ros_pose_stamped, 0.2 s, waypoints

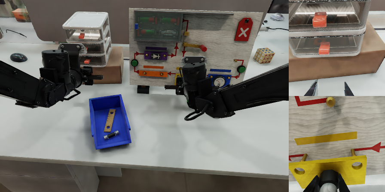R 495 -100 88, 92 -3 -39, -3 -100 1, 22. L 488 265 123, 94 -1 -34, -1 -100 -1, 31. Camera -30 33 483, 74 3 -67, 5 -100 1
right_pose: {position: {x: 0.4946, y: -0.1001, z: 0.0880}, orientation: {x: 0.834, y: -0.011, z: 0.551, w: 0.011}}
right_gripper: {position: 0.0219}
left_pose: {position: {x: 0.4880, y: 0.2647, z: 0.1227}, orientation: {x: -0.820, y: 0.007, z: -0.573, w: 0.000}}
left_gripper: {position: 0.0308}

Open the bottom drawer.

right_pose: {position: {x: 0.4946, y: -0.1003, z: 0.0878}, orientation: {x: 0.836, y: -0.013, z: 0.549, w: 0.014}}
right_gripper: {position: 0.0113}
left_pose: {position: {x: 0.5088, y: 0.2712, z: 0.1224}, orientation: {x: -0.819, y: -0.003, z: -0.573, w: 0.000}}
left_gripper: {position: 0.0310}
